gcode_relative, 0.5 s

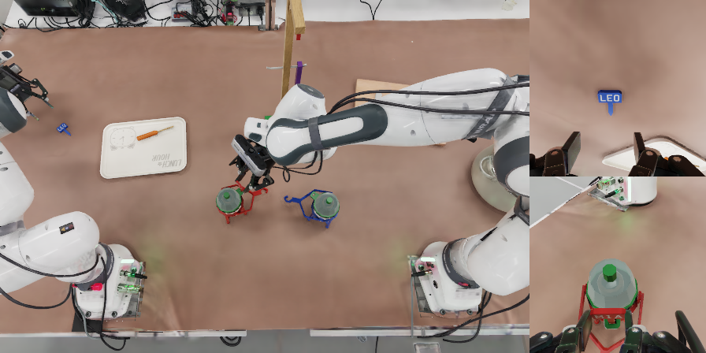R 220 95 166, -37 50 -79, 80 60 1, 35. L 525 818 87, -39 -47 -79, 77 -64 0, 56. Camera -92 24 1045, 36 1 -93, 0 -100 -1

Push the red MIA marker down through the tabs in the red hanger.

T1 G91 G1 X-0.4 Y0.6 Z-7.2 A0.0 B0.0 C0.0 S0.0
T2 G91 G1 X0.0 Y0.0 Z0.0 A0.0 B0.0 C0.0 S56.4
